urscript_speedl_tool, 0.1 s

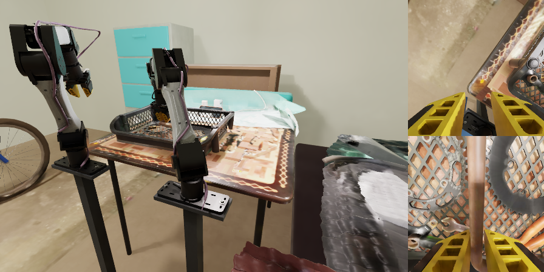R -186 281 909, 4 99 10, 93 0 -37, 15. L -527 153 880, -6 93 36, 98 -1 20, 31. Camera 373, 0 37 93, 100 1 0

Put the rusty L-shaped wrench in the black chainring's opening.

speedl(in_tool([0.001, -0.002, 0.039, -0.02, -0.03, 0.00]), a=5) # right
rq_move(255) # right
speedl(in_tool([0.000, 0.000, 0.000, 0.00, 0.00, 0.00]), a=5) # left
rq_move(170) # left
